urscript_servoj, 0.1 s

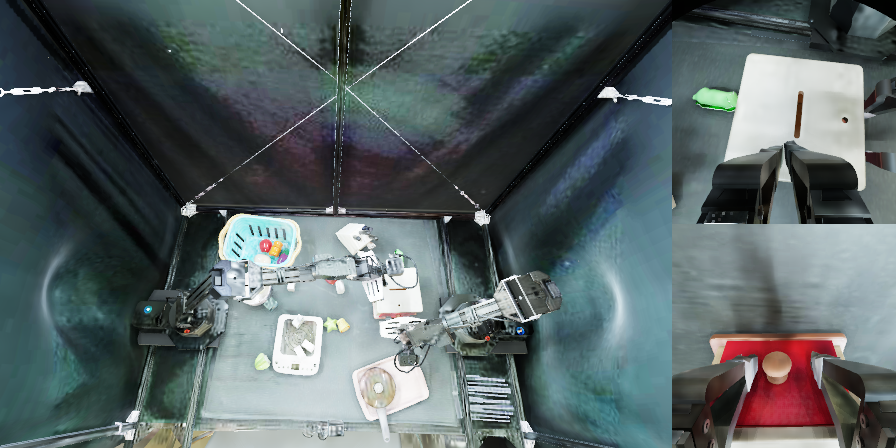R joints 16 -6 46 -23 55 -62, 3 -215 59, 33 3 -94, -6 100 2, 43. L joints 10 35 -30 0 49 -1, 104 -160 159, 9 -57 -81, -98 -17 1, 0. Camera -208 12 1220, 44 -1 -90, 2 -100 2
servoj([0.2846, -0.1070, 0.8061, -0.4058, 0.9583, -1.0738]) # right
rq_move(69) # right
servoj([0.1699, 0.6159, -0.5245, -0.0018, 0.8622, -0.0235]) # left
rq_move(255) # left

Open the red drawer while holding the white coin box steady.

servoj([0.2810, -0.1041, 0.8139, -0.4091, 0.9587, -1.0709]) # right
rq_move(70) # right
servoj([0.1883, 0.7800, -0.7921, 0.0017, 0.9621, -0.0208]) # left
